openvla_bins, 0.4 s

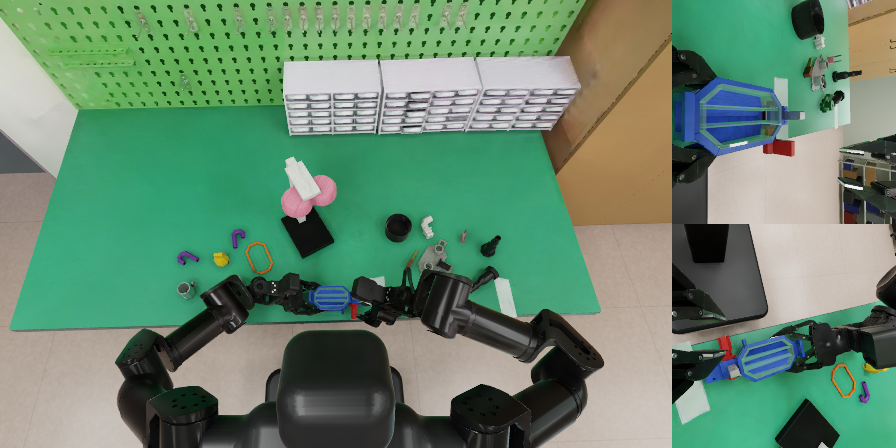R 75 233 1113, -51 27 82, 22 -87 43, 30. L -44 230 1240, 87 21 45, 2 89 -45, 56. Camera 1248, 0 -45 -89

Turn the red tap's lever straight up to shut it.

128 128 128 128 128 128 71 128 131 134 128 128 128 103
